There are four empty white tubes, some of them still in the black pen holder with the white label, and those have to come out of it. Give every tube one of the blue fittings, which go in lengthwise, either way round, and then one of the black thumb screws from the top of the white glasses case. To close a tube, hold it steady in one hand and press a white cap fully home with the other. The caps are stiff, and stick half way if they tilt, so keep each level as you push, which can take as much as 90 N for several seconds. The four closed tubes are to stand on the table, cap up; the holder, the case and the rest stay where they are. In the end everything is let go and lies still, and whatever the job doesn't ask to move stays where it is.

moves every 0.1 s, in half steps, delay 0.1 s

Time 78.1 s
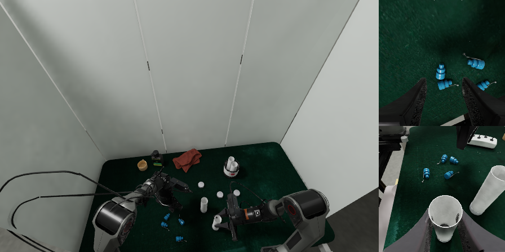C545 R523722309413550500500499600031 L468726326499599489586495449049

L488514486496516513500
L486516485494518514500
L486514485496518513500
L487510488497512511500
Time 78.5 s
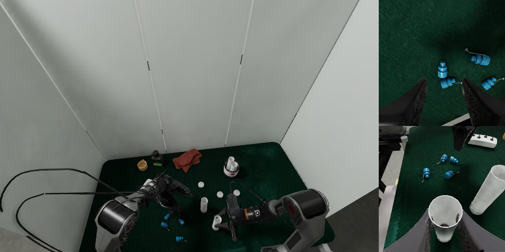C545 R523722309413550500500500600031 L467727325493599488582499443049

L491506491497508508500
L493504495496504506500
L493502495496502505500
L493502495
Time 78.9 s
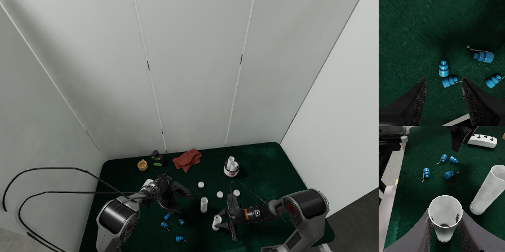C545 R523722309413550500500500600031 L467728324490599488580500440049

L494502496
L495502498
hold
hold
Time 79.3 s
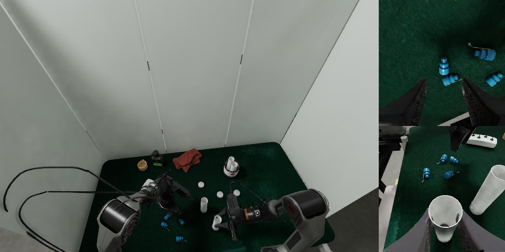C545 R523722309413550500500500600031 L466728323489598486579501439049

hold
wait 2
L503522501
L503540501500502500500
L503550501
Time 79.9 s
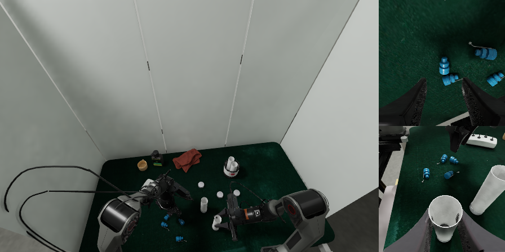C545 R523722309413550500500500600031 L466730323488598485579500439049

L502538499
L502532499
L502530499
L502530499
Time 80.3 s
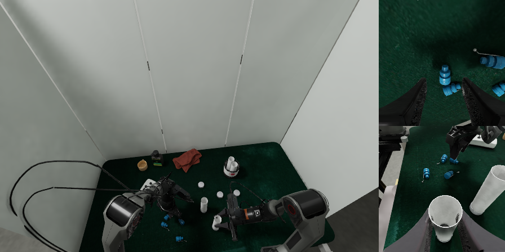C545 R523722309413550500500500600031 L466736323488598485579500439049

L502528499
L502520499
L501520497
L501520497
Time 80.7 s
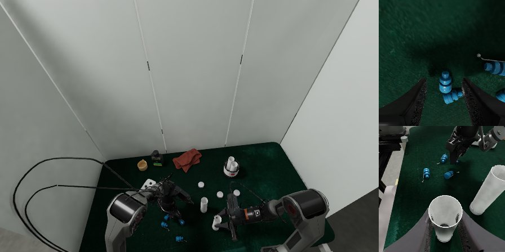C545 R523722309413550500500500600031 L466739323488598485579500439049

L501522497
L502518499
L502512499
L501508497
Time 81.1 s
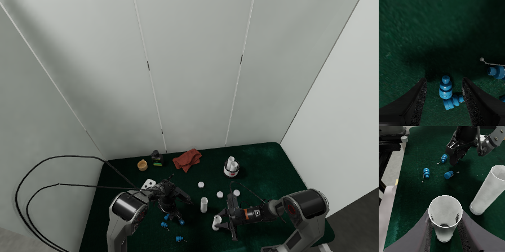C545 R523722309413550500500500600031 L466742323488598485579500439049

L501506497
L501504497
hold
hold
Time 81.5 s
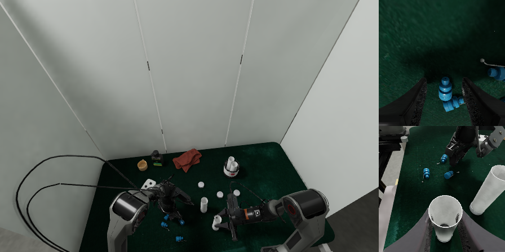C545 R523722309413550500500500600031 L466742323488598486579501439049

hold
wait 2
L500502500
L497504499
L497504499
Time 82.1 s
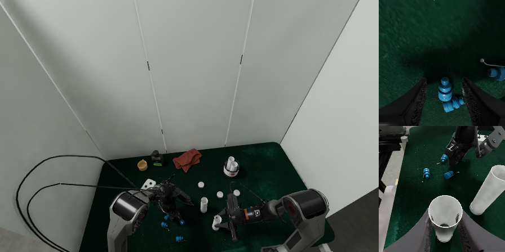C545 R523722309413550500500500600031 L466743323488598486579501439049

hold
L499502498500502500460
L499502498500502500460
L500500500500500500465
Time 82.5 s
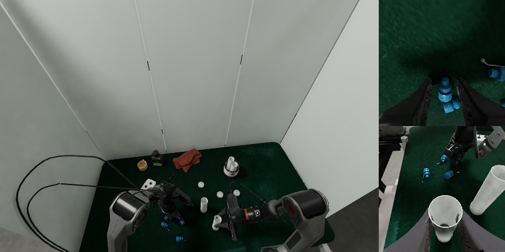C545 R523722309413550500500500600031 L466743323488598486579501438026

L500500500500500500483
L500500500500500500484
L500500500500500500484
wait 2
L502470499501502497490
L504440498502504495490
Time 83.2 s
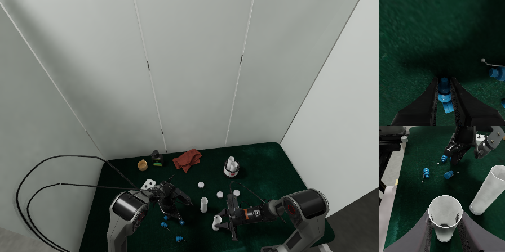C545 R523722309413550500500500600031 L466743323488598486579501438016

L504440498502504495490
L505428493503508487490
L513420491507512478490
L514418488508514476490
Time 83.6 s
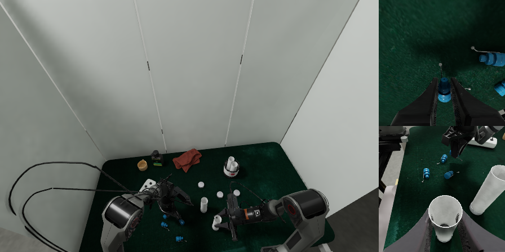C545 R523722309413550500500500600031 L466734322491599489575499434016

L515416481510516475490
L515414477512520471490
L512432480511516477490
L512430480513518473490
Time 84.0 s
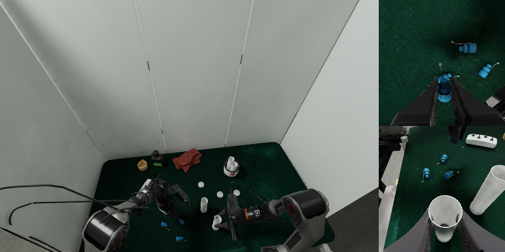C545 R523722309413550500500500600031 L469722320504600496567494426016

L513424478517520471490
L512438483513516478490
R469468500507494505490 L513434482515518477490
R439438500516490510490 L512426480519520475490
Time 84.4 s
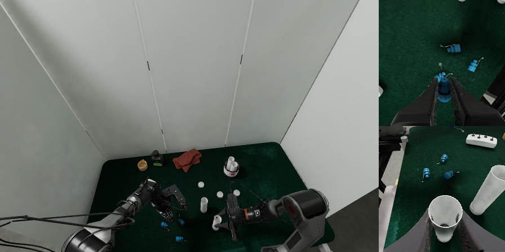C545 R522721309413549500499499600031 L471711318517598503557493418016

R416414502522488516490 L515414477526524471490
R409410506522488518490 L518410478529526469490
R405414512521490519490 L520410477532526470490
R403416516519490520490 L518412478533526472490
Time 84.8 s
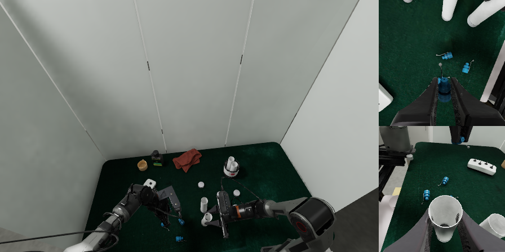C545 R509709309409541497491488599031 L473699315532594514544498410016

R399420522519490520490 L518412478534526474490
R399422527519488520490 L518412478535528476490
R398430529516488519490 L517414476536528477490
R396434530515490517490 L517412476538526478490
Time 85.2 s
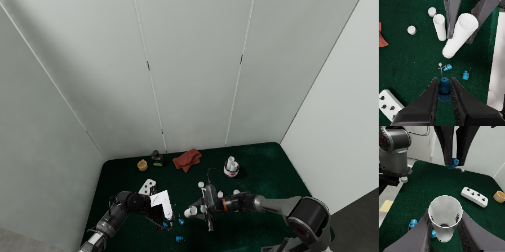C545 R490694313404529493485473595031 L475685311548584526528513405016

R431458519508494512490 L515426481531520482490
R465480511 L512440485524514486490
R491498505 L510454488517510489490
R496500502 L507458492513508491490
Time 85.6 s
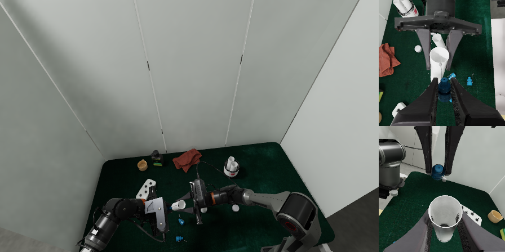C545 R481689315403524491483468593031 L477678309556577531520524405016

L508460494512506489490
R496498502 L508462494512506489490
L507462492513506491490
L505464493510504493490
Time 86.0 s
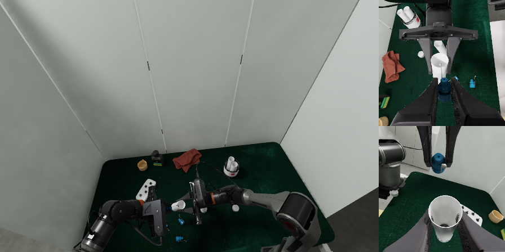C545 R481689315403524491483469593031 L477674308559573533517529406016

L504470495507502492490
L505474497505500493490
L505478497504500494490
L505480497504500494490
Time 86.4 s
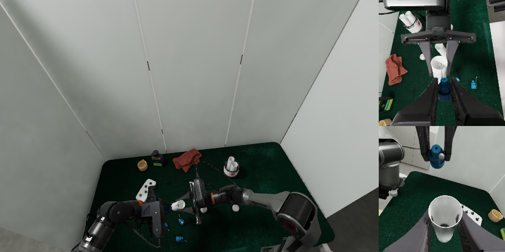C545 R481689315403524491484469594031 L477673308560572534515531406016

L504480498504500494490
L504480498504500494490
L504482498
L504488498
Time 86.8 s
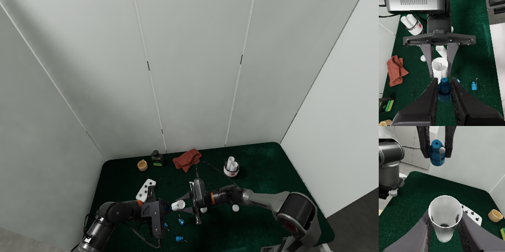C545 R481689315403524491484469594031 L478671307562571535516532407016

L502494499
hold
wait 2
L526508511501504488490
L552518523503508476490
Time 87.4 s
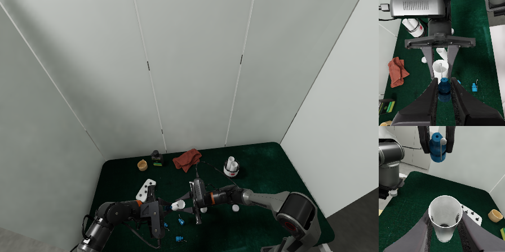C545 R481689315403524491484469594031 L478670307563569535516533407016

L553520525505508475490
L551526526504508473490
L549530526502508474490
L539534523502508477490
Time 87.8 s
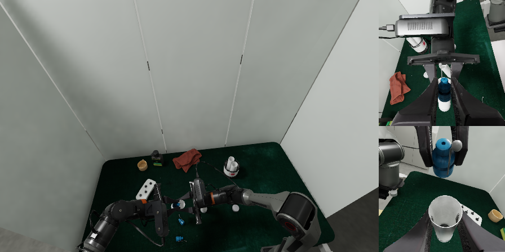C545 R481689315403524491484469594031 L487671311576555534516534407016

L524536521502506481490
L508538516499502489490
L497542515
L494534510
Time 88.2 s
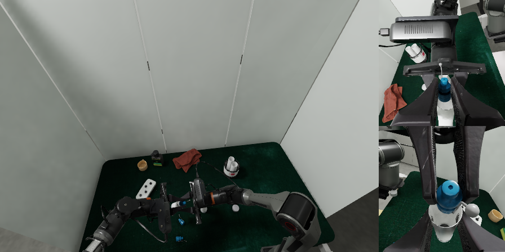C545 R481689315403524491484469594031 L491675313582548532516533407016

L494526505
L496522502
L498520501
L498520501
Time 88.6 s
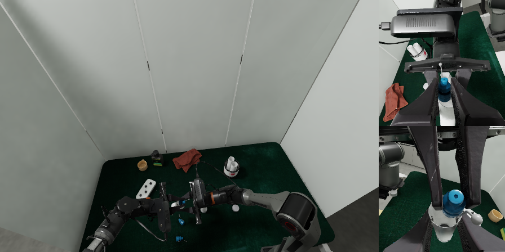C545 R481689315403524491484469594031 L490676314582548533517534408016

L498520501
L498518501497500504518
L498512501499500503518
L498506501501500502514
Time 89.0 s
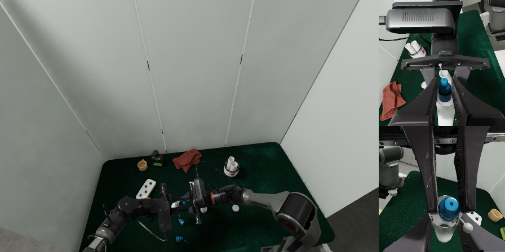C545 R481689316403525492484469594031 L490678314581549532517533407025

hold
hold
hold
hold
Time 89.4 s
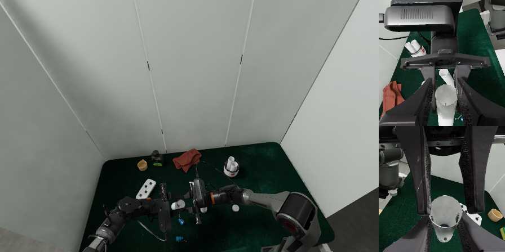C545 R481689316403525492484469594031 L490678315581549532517533407032

L479480504498496501500
L461460507497494504500
L453462531495490507500
L456472550495488512500
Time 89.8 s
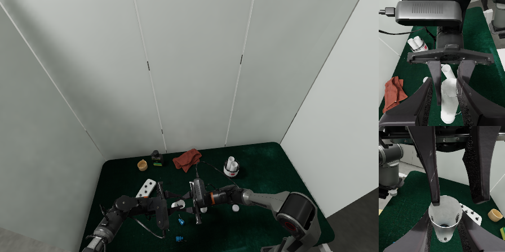C545 R481689315403525492484469594031 L486677317579551534520531407032

L462488562493486513500
L462508566489484514491
L460524567485486514491
L460530567483486515495
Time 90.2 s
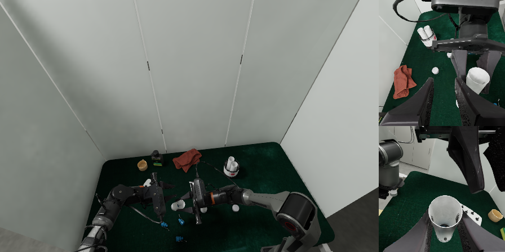C545 R481689315403524491484469594031 L479676327572558538526528408027

L458532567484486517500
L457538565484486517500
L456540563484486517500
L453542562484486517500
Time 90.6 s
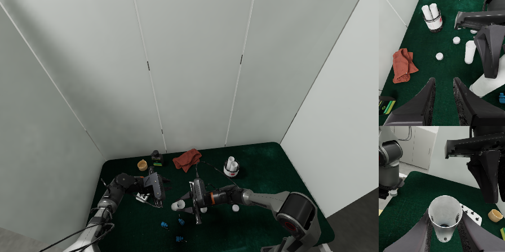C545 R481689315403524491484469594031 L473683337564568536530521407024

L451544558484486517500
L450544557486486516500
L449546555486486516500
L447548554486488516500
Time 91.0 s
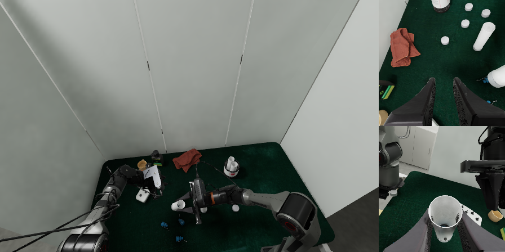C545 R481689315403524491484469594031 L466692345556577532535513407024

L448548551486488516500
L445550550486488516500
L443552547486488516500
L445550546488488515500
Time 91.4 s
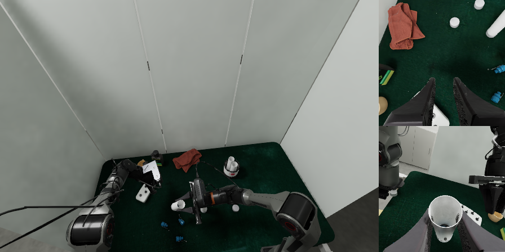C545 R481689315403524491484469594031 L458702353547584526540507408024

L443552542488488515500
L442552541488488515500
L445548537489488514500
L458532528494492510500
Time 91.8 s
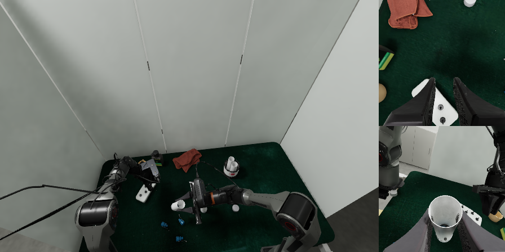C545 R481689315403524491484469594031 L450712359539590521545501411024

L464524523496492509500
L468520521496494509500
L470518520496494509500
L472516516497496508500
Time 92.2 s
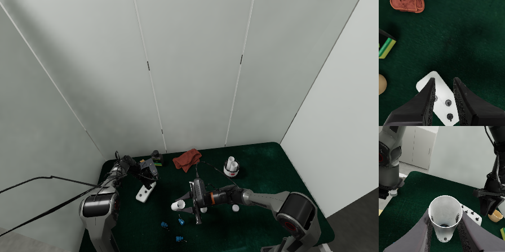C545 R481689315403524491484469594031 L444718362534592518548499413024

L476512514499496507500
L480508513501496506500
L480506514501496506500
L481504516
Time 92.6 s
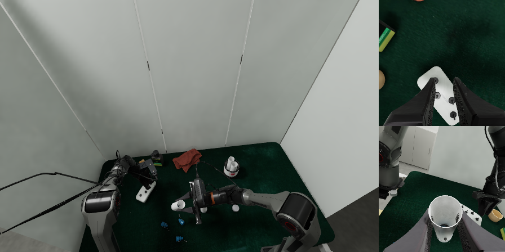C545 R481689315403524491484469594031 L441722362532594516550498413024

L481504516500498504500
L482504514
L486500512
L489494510
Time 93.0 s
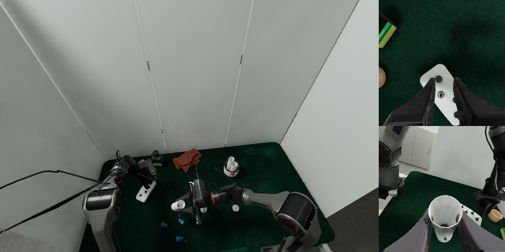C545 R481689315403524491484469594031 L440724363531594515551497414024

L492492511
L494490510
L493490508
L493490508
L495492507
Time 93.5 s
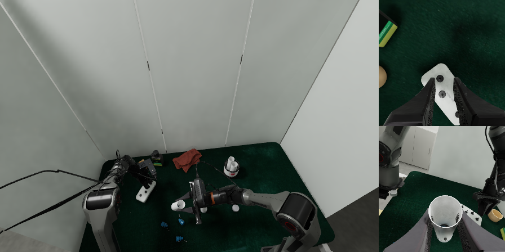C545 R481689315403524491484469594031 L439724364530594515551498414024

L496494505
L499496503
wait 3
L501518502
L501540506
L500550504
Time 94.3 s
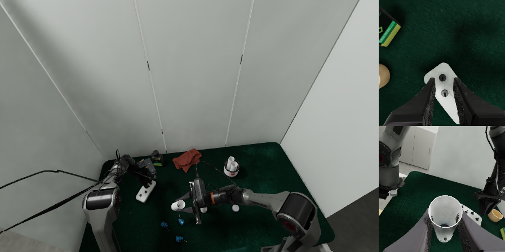C545 R481689315403524491484469594031 L439724365529594516551499414024

L503556501
L506548495
L507540492
L506528490
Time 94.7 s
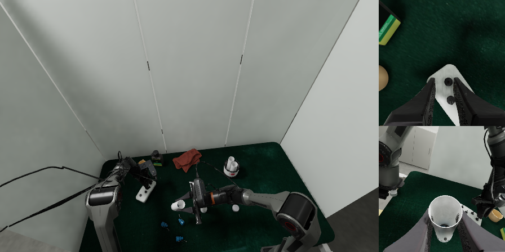C545 R481689315403524491484469594031 L438731367528594518552501414024

L506520490
L506514490
L506514490
L506514490
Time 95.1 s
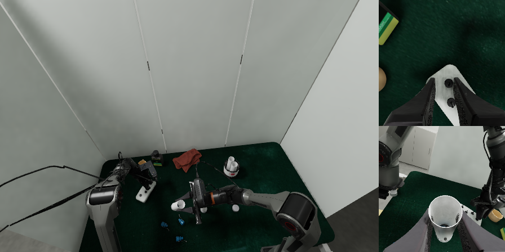C545 R481689315403524491484469594031 L438732367528594518551501414024

L507510492
L504506495498500501475
L502502499498500501475
L500500500498500501489
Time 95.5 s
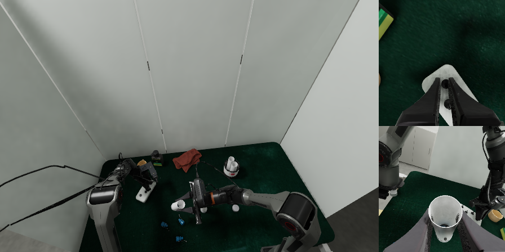C545 R481689315403524491484469594031 L438733366529594517552500414002

hold
hold
hold
L506472495
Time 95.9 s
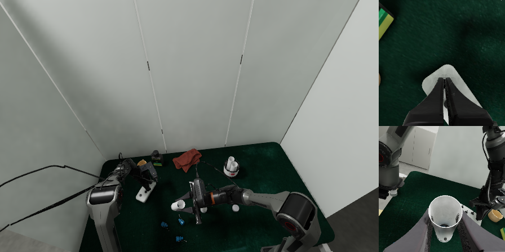C545 R481689315403524491484469594031 L438733366529594517552499415002

L511442490
L526416471501504502498
L541398457505504502498
L553396437508506503498
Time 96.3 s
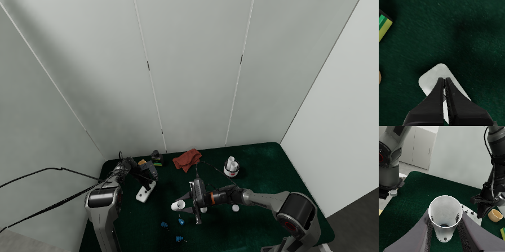C545 R481689315403524491484469594031 L440726363528595516551499414002

L562406419506508504498
L563412412506510504498
L565414411509510504498
L563414412513512503498
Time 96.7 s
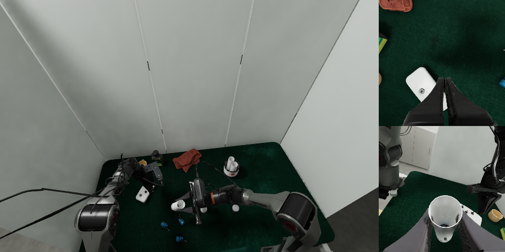C545 R481689315403524491484469594031 L450711351527595518547504412002

L563414412516512501498
L562414410520514499498
L562414410521516498498
L563416412522518495498
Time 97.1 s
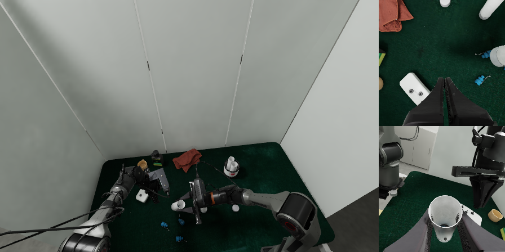C545 R481689315403524491484469594031 L463695336528592526538514409002

L563416412521520494498
L561418413522524491498
L560418411522524491498
L557418408522526486498
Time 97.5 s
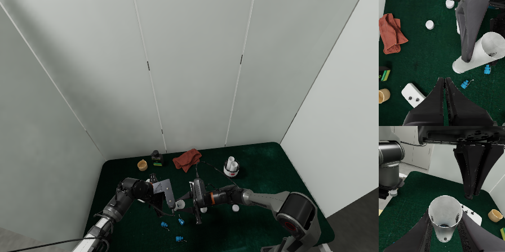C545 R481689315403524491484469594031 L473683323535588532528523407002

L553416406521526485498
L534440438516518487498
L514464470510508493498
L503482492505500497498
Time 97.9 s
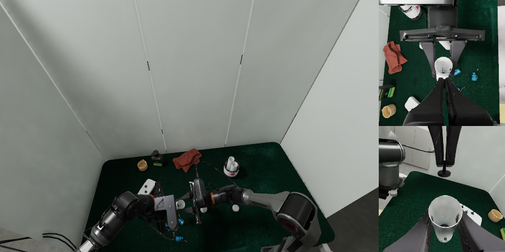C545 R481689315403524491484469594031 L481673310544583534516530406002

L499486498
L500486500
L500484500504500495498
L500486500
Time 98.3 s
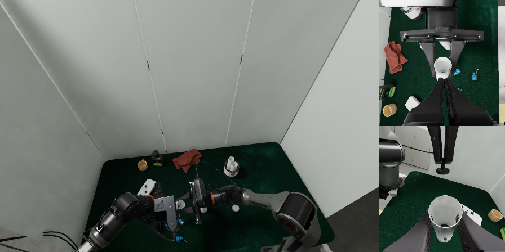C545 R481689315403524491484469594031 L481672310544583535517531406002

L500492500
L500496500
hold
hold
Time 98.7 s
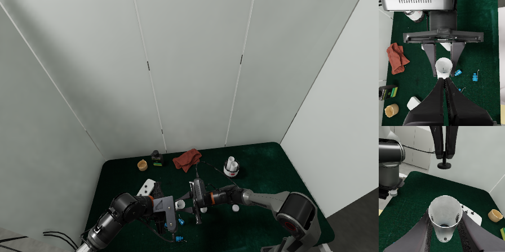C545 R481689315403524491484469594031 L481671310545582536516532407002

hold
hold
hold
L525512510
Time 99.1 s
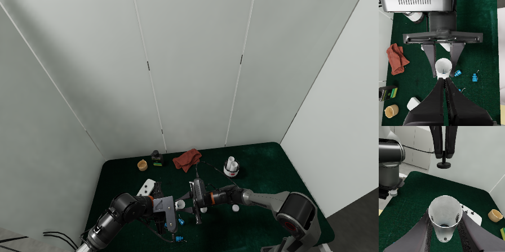C545 R481689315403524491484469594031 L481671310545582536516532407002

L550524519
L553534525
L541542528500498500498
L521544523
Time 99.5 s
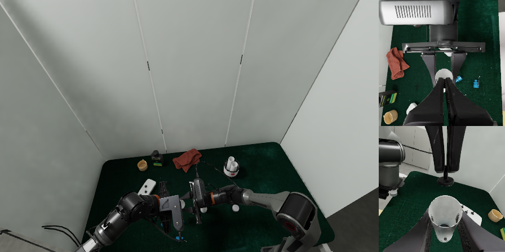C545 R481689315403524491484469594031 L486673312547581536517532407002

L504542516
L499534507
L499524503
L501518502
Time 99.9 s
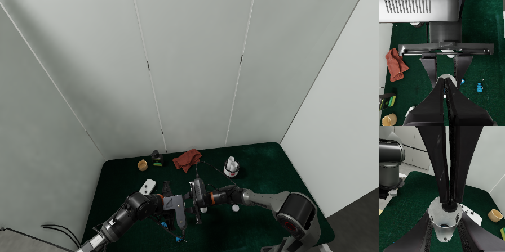C545 R481689315403524491484469594031 L488677314547580537517533407002

L501516502
L501516502
L501516502
L501514502498500501518
